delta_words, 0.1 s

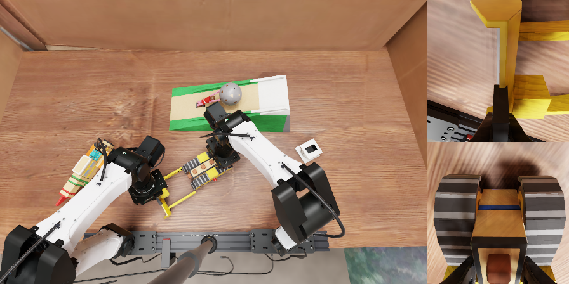R 10 773 205, -22 97 -12, 51 1 -86, 31. L -182 774 86, 11 97 -21, 85 2 53, 8. Camera 850, 0 95 33, 100 0 0

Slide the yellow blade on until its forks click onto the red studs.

R left 2 near 2 ccw 1 close 31 L right 22 up 6 away 16 tipaway 2 cw 2 tipright 4 close 8
